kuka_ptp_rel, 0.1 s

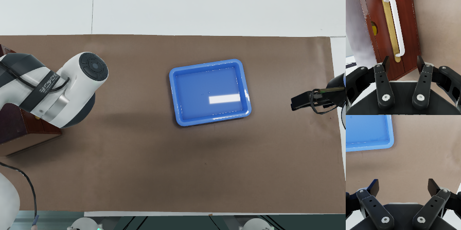R joints 3 2 -3 -93 0 89 -3, 542 -400 305, -12 -2 -99, 7 -100 1, 88. L joints -14 16 -9 -96 44 89 -34, 586 410 200, -8 72 -69, 7 -69 -72, 55. Camera 455 -12 838, 11 0 -99, 0 -100 0

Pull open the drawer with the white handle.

L: PTP_REL {A1 -0.81, A2 2.17, A3 0.34, A4 0.16, A5 3.13, A6 -0.96, A7 -2.05}
L: GRIP(46.1)
